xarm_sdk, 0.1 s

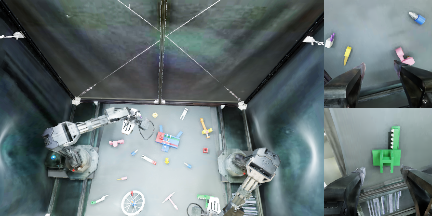R -236 -282 92, 23 2 -97, 97 -10 22, 55. L 194 170 152, 0 0 -100, -96 28 0, 47. Camera -202 5 1269, 43 -2 -90, 2 -100 3
right.set_servo_cartesian([-235.9, -282.4, 92.3, 167.1, -2.3, 84.6])
right.set_gripper_position(781)
left.set_servo_cartesian([193.9, 169.9, 152.3, -180.0, 0.1, -106.1])
left.set_gripper_position(667)

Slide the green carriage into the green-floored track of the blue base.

right.set_servo_cartesian([-229.5, -287.4, 84.2, 163.4, -1.2, 84.7])
right.set_gripper_position(795)
left.set_gripper_position(675)
